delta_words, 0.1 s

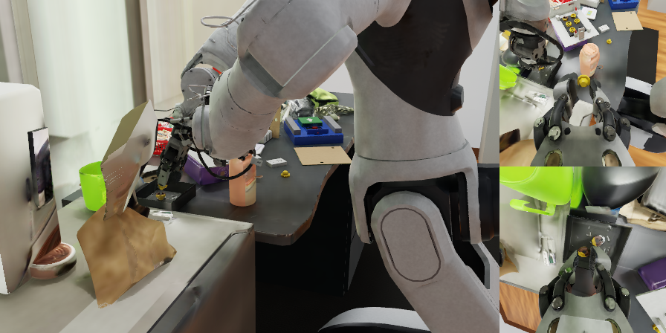R -204 483 1197, -42 90 -8, 18 17 97, 21. L -40 382 1098, 1 48 88, 100 -2 0, 21. Camera 543, 0 35 94, 100 1 0

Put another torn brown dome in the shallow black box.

R right 1 down 11 near 1 tipnear 1 close 11 L left 13 down 6 near 7 tipaway 4 cw 1 tipleft 1 close 12
